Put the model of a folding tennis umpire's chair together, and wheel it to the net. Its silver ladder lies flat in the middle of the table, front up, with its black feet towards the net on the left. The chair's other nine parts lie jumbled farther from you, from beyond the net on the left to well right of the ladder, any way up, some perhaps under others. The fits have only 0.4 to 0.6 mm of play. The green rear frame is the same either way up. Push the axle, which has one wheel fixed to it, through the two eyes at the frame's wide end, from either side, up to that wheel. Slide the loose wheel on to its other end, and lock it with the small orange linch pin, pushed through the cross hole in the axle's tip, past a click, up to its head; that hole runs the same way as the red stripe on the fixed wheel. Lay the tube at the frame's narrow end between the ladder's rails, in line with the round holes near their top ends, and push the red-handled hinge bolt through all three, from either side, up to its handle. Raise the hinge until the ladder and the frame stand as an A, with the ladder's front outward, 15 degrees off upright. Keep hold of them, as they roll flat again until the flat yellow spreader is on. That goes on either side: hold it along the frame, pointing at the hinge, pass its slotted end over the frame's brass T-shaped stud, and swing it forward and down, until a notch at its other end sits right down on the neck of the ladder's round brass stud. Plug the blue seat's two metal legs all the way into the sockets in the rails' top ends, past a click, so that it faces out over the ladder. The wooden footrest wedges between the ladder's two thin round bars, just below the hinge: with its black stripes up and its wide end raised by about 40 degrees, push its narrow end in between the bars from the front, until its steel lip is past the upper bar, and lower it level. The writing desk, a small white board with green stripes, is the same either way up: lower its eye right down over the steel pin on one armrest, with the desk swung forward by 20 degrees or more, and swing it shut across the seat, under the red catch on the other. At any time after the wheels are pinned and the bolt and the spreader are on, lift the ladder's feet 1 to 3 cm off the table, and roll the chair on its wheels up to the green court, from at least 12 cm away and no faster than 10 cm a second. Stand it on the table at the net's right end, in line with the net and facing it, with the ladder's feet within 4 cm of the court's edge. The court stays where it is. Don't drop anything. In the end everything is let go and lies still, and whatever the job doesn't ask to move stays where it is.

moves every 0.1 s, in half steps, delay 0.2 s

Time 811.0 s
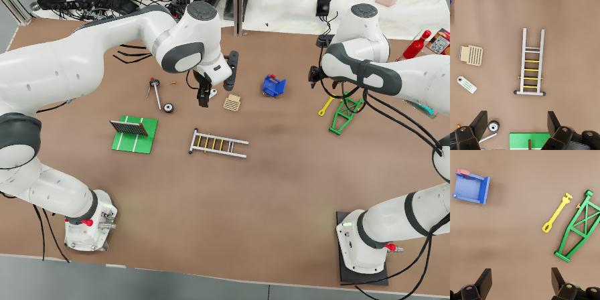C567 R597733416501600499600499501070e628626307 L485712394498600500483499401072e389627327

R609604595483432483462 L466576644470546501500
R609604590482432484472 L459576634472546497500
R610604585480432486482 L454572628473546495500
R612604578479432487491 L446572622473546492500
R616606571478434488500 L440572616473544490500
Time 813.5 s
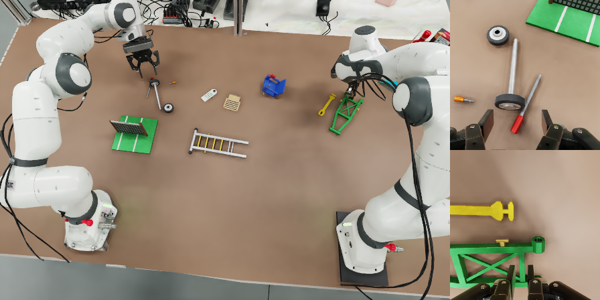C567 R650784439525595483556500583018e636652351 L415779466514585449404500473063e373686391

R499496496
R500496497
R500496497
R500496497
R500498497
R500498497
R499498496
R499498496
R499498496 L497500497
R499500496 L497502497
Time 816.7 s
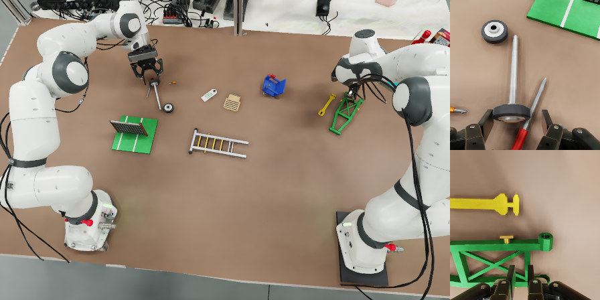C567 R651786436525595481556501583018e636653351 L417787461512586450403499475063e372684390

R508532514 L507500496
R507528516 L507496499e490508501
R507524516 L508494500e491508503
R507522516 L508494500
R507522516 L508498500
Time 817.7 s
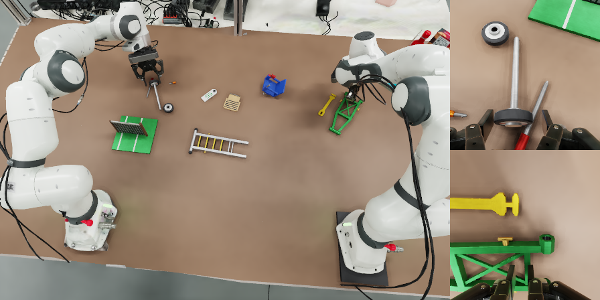C567 R652788435525595481556501583018e636653352 L418788460513586450403499474063e370683390

R507522516 L501504501
R507522516 L501504501
R507522516 L501502504
R507522516 L501500504
R507522516 L501498504
R507522516 L500498506
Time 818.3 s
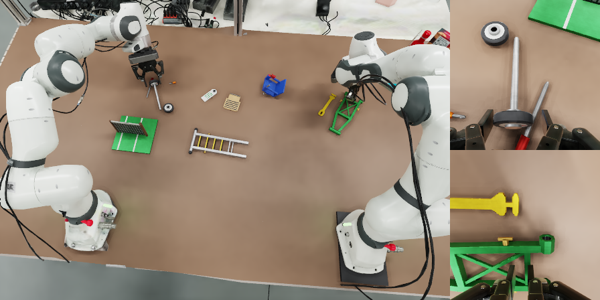C567 R652788435525595481556501583018e636653352 L418788459513585449403499474063e370684390

R507522516 L500498506
R507522516
R507522516
R507522516
R507522516
R503514517
R501506518
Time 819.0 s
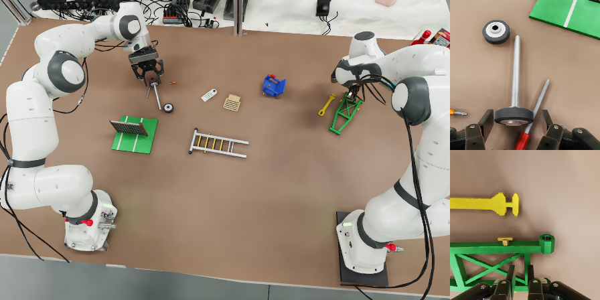C567 R652788435525595481556501583018e636653351 L418788460513586450403500474063e370684390

R500498520
R498490521
R498490521
R497492520
R497498517
R497502514
R498502513
R500504511
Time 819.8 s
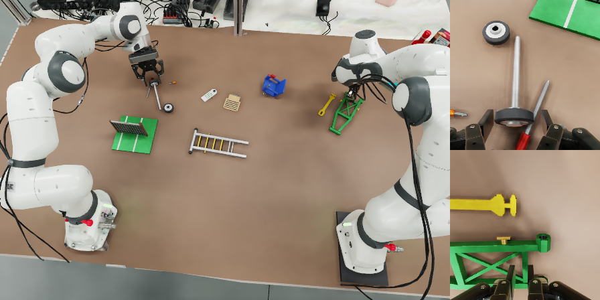C567 R652787437525595483556501583018e636653351 L418788460513585450403500474063e370684390

R501504510
R501506507
R501508504
R503508503
R503506500
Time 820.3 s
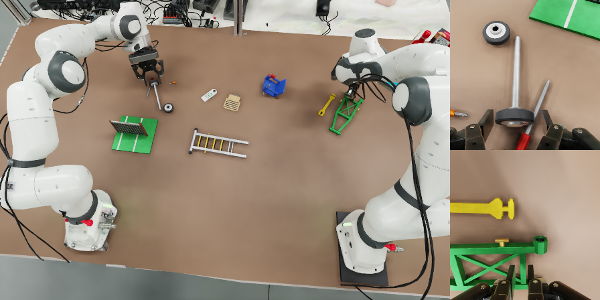C567 R651786438525595483556500583018e636653351 L418788460513585450403500474063e370684390

R503504500
hold
hold
hold
hold
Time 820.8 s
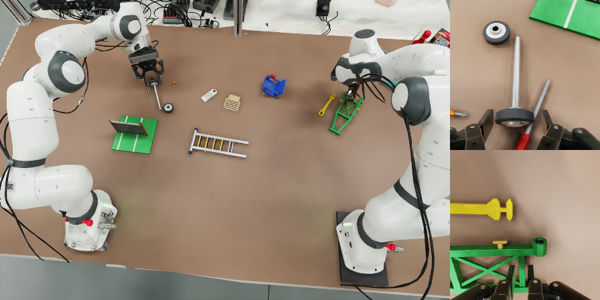C567 R652787438525595483556500583018e636654352 L418788460513585450403500474063e370684390

R501502499
R501504499499500499500
R503508497
R503512497
R504512496
R504512499
R504512499
R506512500
R506514500
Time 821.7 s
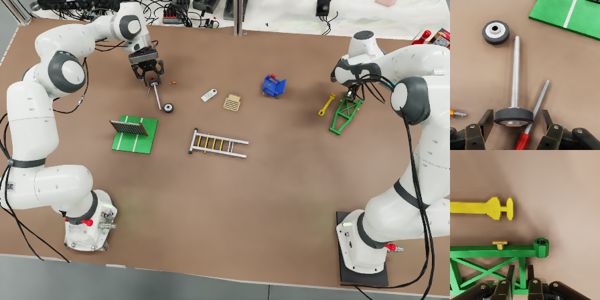C567 R652789437525595482555501583018e636655352 L418788460513585450403500474063e370684390

R504514501
R503512503
R501508504
R503506506
R503504506
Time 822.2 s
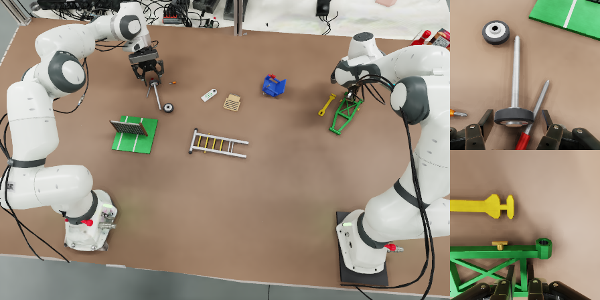C567 R652791437526595481556501583018e636655353 L418788460513585450403499474063e370684390

R501502504
R503502503
hold
hold
hold
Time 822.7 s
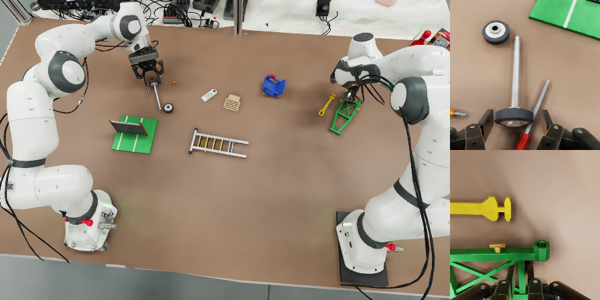C567 R652791437525595482556501583018e636656353 L418788460513585450403499474063e370684390

hold
hold
hold
R499500499499500499482 L501500499499500499460
R499500499499500499482 L501500499499500499460
R499500499499500499484 L501500499499500499460
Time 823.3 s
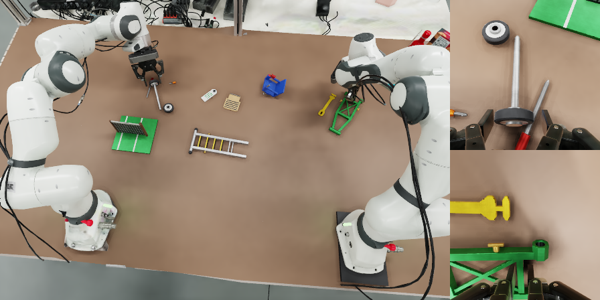C567 R653791438525595483556500583017e636656353 L418788460513585450403499474062e370684390

R499500499499500499491 L501500499499500499460
R499500499499500499491 L501500499499500499460
R500500497500500500491 L501500499499500499460
L501500501499500499460
hold
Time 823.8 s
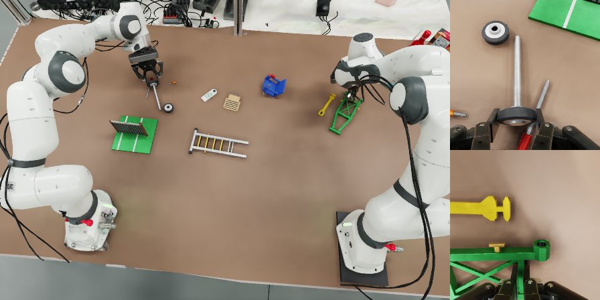C567 R653791438526595483555500583009e636656353 L418788460513585449403499474048e370684390

hold
hold
hold
hold
hold
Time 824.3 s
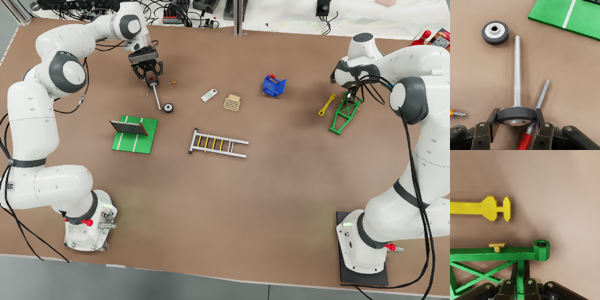C567 R653791438526595483555500583009e636656353 L418788460513585449403499474048e370685391

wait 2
R499476499 L501476499
R499452499 L500452497
R479422481500490503491 L533442474500504500490
R460394461500480506491 L566440447499508499490
R428384425497466508491 L602452418499512499490
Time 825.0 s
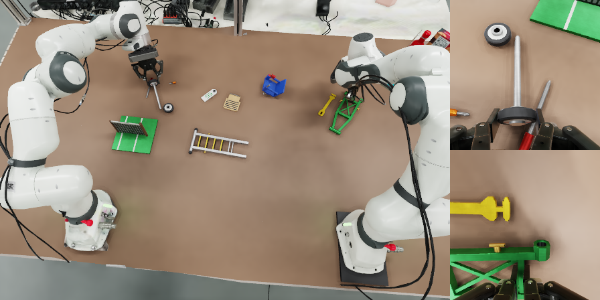C567 R653790438526595483555500583009e636654352 L419786460514585449403500474048e371684391

R404384395496454513491 L622470393497512500490
R390398372496444513491 L629484383497512500490
R386412362496440513491 L631492382497510500490
R386428359498436513491 L627494383499510499490
R386440359501436513491 L624492386499508499490
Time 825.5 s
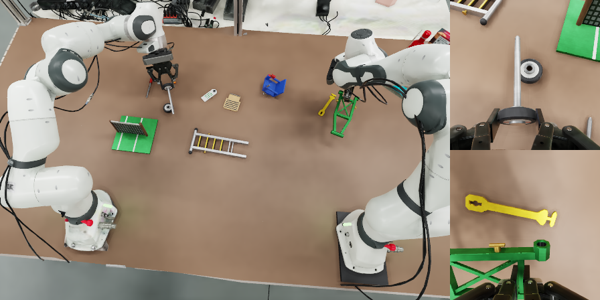C567 R641777430524596487540503592009e634643342 L437781450514583446402504481048e375679389

R386448362504434513491 L624490389500508497490
R386452365504434513491 L624490389500508497490
R385456366504436513491 L625488390500508497490
R385458369505436511491 L626490392500508497490
R386462371505436511491 L628490393500508497490
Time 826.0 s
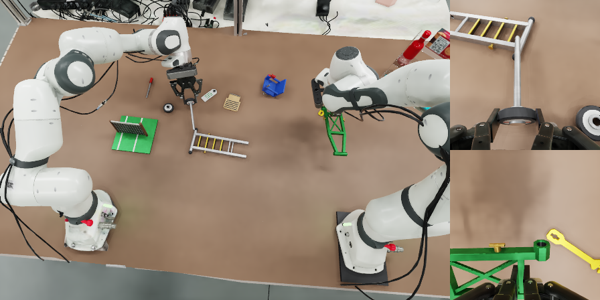C567 R618769408522597494502505600009e630631322 L464781430513580441401508490048e383677387

R388464375507436510491 L632494395500508494490
R389468376508436509491 L636496396499506493490
R389472379510436507491 L638500398499506493490
R389476382510434507491 L640500401496506493490
R389480382510434504491 L645498405496506493490
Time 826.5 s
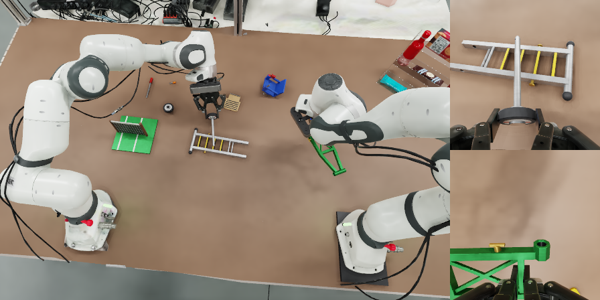C567 R593767382517598504460503591009e625625301 L491780408510578439401512499048e396678385

R387484386510436504491 L649498409496504490490
R387488389511436503491 L650498411496504490490
R386494391511436503491 L646498412496504490490
R386498393510436502491 L640496412494502491490
R386506396510436499491 L600494423494500494490
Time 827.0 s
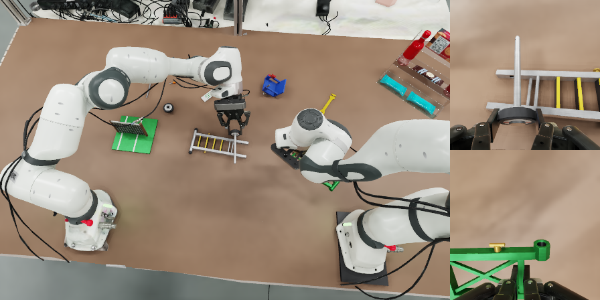C567 R571767359513598514427500568009e624624289 L516781389508576436402517507048e410685380

R384510400511436497491 L559492432
R382524400513438496491 L525490462497494500490
R376536400510440496491 L510486487499492499490
R372556402507444496491 L503486500499492499490
R366570404504448496491 L503486500500492500490
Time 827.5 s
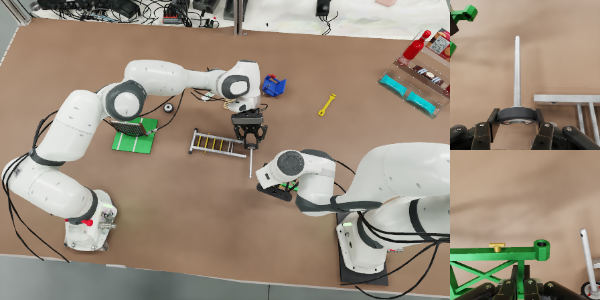C567 R552770338508596526406499534009e620625287 L531782375508575434403520511048e420691375

R396556436499466499491 L503486497500494500490
R427536465496484499491 L503486494500494500490
R453514495496496499491 L502488493
R467498509 L497492494
R476490515 L494496497
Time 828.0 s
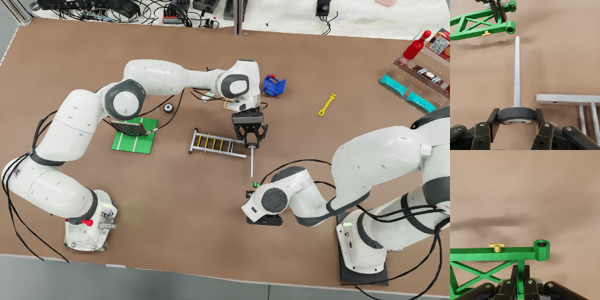C567 R537780323502595530400500508009e610628302 L532781375510575434402520508048e420691375

R480488517 L493498501
R484488512 L494498503
R490492507 L496498504
R496498501 L496498504
L497502506
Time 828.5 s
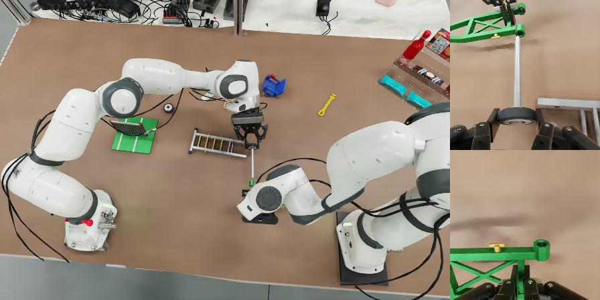C567 R534780325502595530400500508009e608629305 L532781374511574434402520507048e419690376

R501502496 L499504504
L499504504
L499504501
L499504501
hold
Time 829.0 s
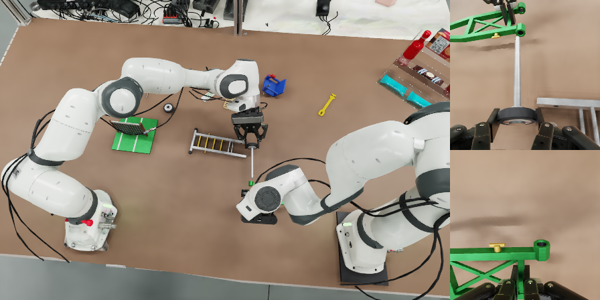C567 R533780324503595530400500508009e608629305 L531780374510575435402520508048e419689376

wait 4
L503500494499504496490
L502498490499508490490
L502498487499508490490
L503498489497506491490
L502496490499504493490
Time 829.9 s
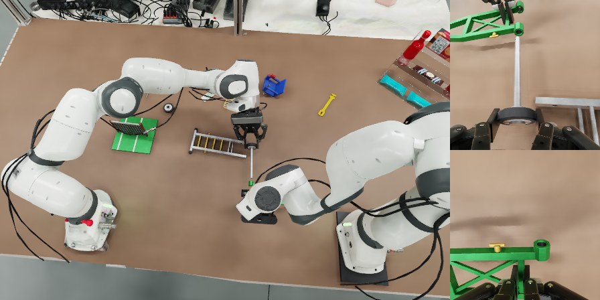C567 R533780324503595530400500508009e608629305 L531781374510575435402520508048e418689376

L502494490497504494490
L502492493497502494490
L503490494497502494490
L501490496497502494490
L501490496497502494490
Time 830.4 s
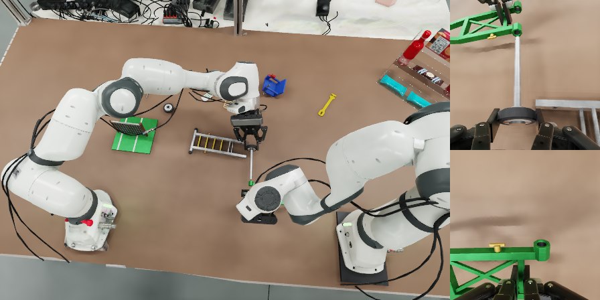C567 R533780324503595530400500508009e608629305 L531782373510575434403521510048e418689376

L501490496497502494490
L501490496497502494490
L503490497
L501494499
L501496499
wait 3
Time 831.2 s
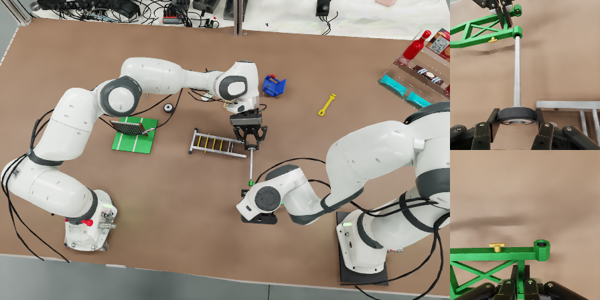C567 R533780324503595530400500508009e608629305 L531780373511574434403524511048e418689377

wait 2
L501500496
L503502494
L502502490
L502500490
L500500489
L499498490
L497498486
L497496483
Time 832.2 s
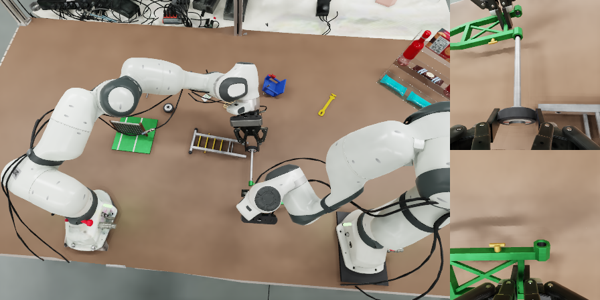C567 R533780324503595530400500508009e608629305 L531781371511574434404524511048e417689377

L497496486
L496496484
L495498483
L495498483
L495498480
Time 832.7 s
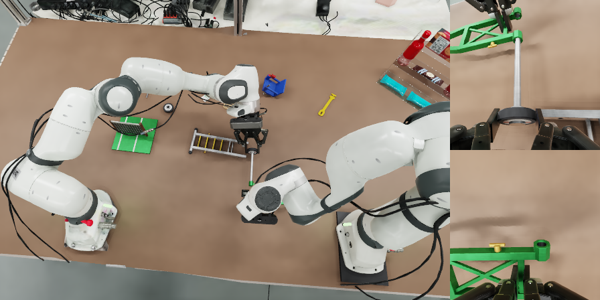C567 R533780324503595530400500508009e608629305 L531781369511574434404525511048e417688377

L495496480
L495496480
L495496480
L495496480
L493496481
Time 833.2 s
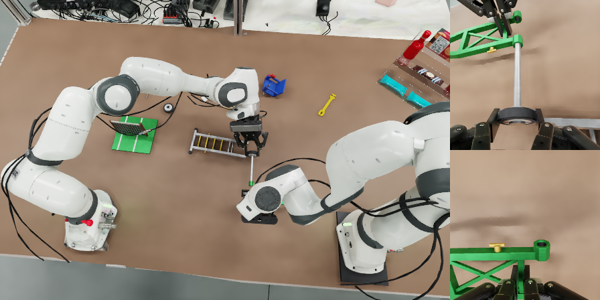C567 R533780324503595530400500508009e608629305 L531781365511574433404525512048e416686377

L493496481
L493496481
L493496481
L495496480
L493496479
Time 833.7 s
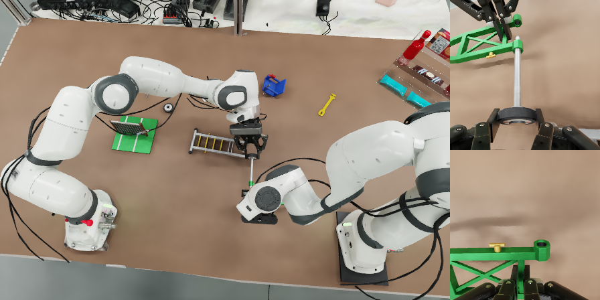C567 R533780324503595530400500508009e608629305 L531781362511574433404525512048e416685377

L495496480
L495496480
L495496480
L495496483
L495496483
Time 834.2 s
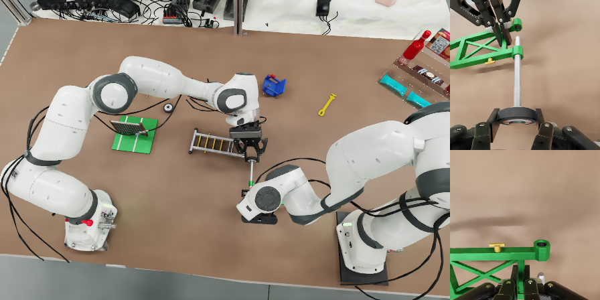C567 R533780324503595530400500508009e608629305 L531781359511574433404525512048e415684377

L495496480
L496496482
L495496480
L495496480
L496496482
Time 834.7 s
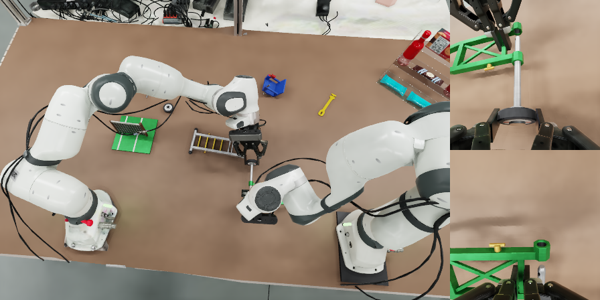C567 R533780324503595530400500508009e608629305 L530781356511574433404525512048e415682377

L495496480
L496496479
L495496480
L495496480
L496496479
